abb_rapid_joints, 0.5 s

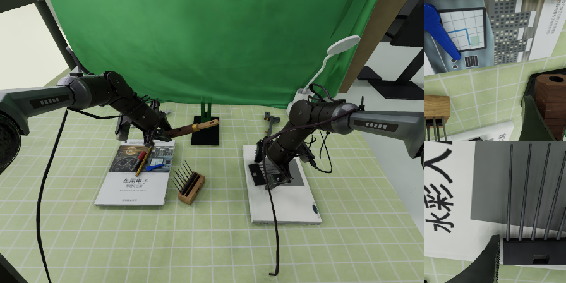R joints 18 112 -74 18 56 88, 332 -133 37, -6 24 -97, -98 -18 1, 91. L joints -7 108 -80 -28 49 -80, 421 168 94, 23 -43 -87, 97 4 24, 28. Camera 13 38 515, 67 -2 -74, 1 -100 4
T_ROB_R: MoveAbsJ [18.1,111.7,-73.6,17.7,56.1,87.5], vmax, fine, tool0;
T_ROB_R: g_MoveTo 90.7;
T_ROB_L: MoveAbsJ [-7.3,108.4,-80.0,-27.8,49.2,-80.1], vmax, fine, tool0;
T_ROB_L: g_MoveTo 27.9;

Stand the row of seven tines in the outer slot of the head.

T_ROB_R: MoveAbsJ [18.5,112.3,-72.7,19.1,53.9,85.9], vmax, fine, tool0;
T_ROB_R: g_MoveTo 90.2;
T_ROB_L: g_MoveTo 0.0;
